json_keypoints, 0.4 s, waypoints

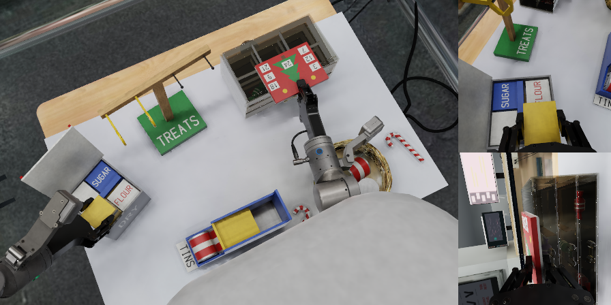R 414 -284 106, 95 -25 -18, -18 4 -98, 15. L 343 202 148, 32 -66 -68, -90 -43 -1, 45. Camera 123 31 1012, 24 -12 -96, -44 -90 0
{"right": {"points": [299.7, -255.1, 128.5, 417.0, -285.2, 123.5, 410.8, -283.7, 89.4]}, "left": {"points": [303.9, 281.4, 229.3, 313.4, 188.2, 147.6, 371.8, 216.4, 147.9]}}

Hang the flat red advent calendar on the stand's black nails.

{"right": {"points": [301.3, -255.1, 128.4, 417.8, -285.1, 118.6, 413.3, -284.1, 94.2]}, "left": {"points": [303.8, 281.2, 213.0, 316.0, 189.4, 131.3, 368.5, 214.7, 131.5]}}
